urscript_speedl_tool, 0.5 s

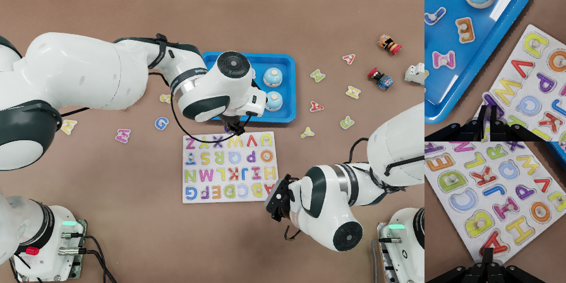R 161 1021 213, -28 85 44, 50 -26 82, 0. L 24 952 410, -1 100 2, 54 2 -84, 9. Camera 1043, -3 93 35, 100 3 0

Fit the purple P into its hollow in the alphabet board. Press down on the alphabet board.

speedl(in_tool([0.000, 0.000, 0.000, 0.00, -0.01, 0.00]), a=5) # right
rq_move(255) # right
speedl(in_tool([0.015, 0.130, 0.028, 0.00, -0.01, -0.42]), a=5) # left
rq_move(255) # left
